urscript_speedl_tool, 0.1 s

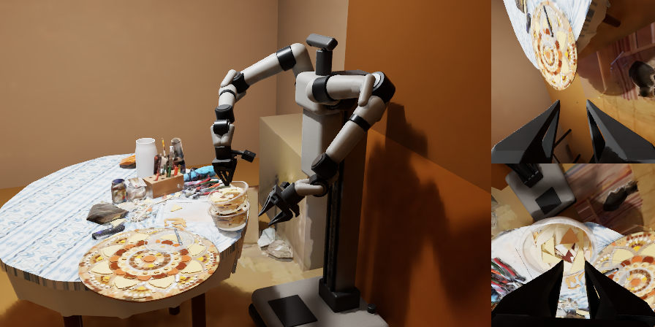R -63 681 1682, 13 99 -3, -22 0 -98, 31. L 63 689 1404, -70 71 6, 71 70 -6, 40. Camera 870, 0 34 94, 100 0 0

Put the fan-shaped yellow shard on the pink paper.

speedl(in_tool([-0.014, 0.020, 0.033, 0.00, -0.21, 0.07]), a=5) # right
rq_move(166) # right
speedl(in_tool([0.000, 0.000, 0.000, 0.00, 0.00, 0.00]), a=5) # left
rq_move(141) # left
